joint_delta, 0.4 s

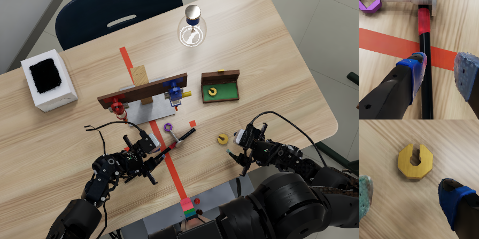R joints -27 50 -22 81 20 17 10, 182 -199 40, 55 46 -69, 66 -75 2, 46. L joints -30 -33 70 70 -32 -37 12, 235 12 57, 3 -71 -70, -97 -19 15, 21. Camera 76 21 1105, 21 -9 -97, -39 -92 0

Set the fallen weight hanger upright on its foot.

R496501505504501493500500 L501528498434512473416499
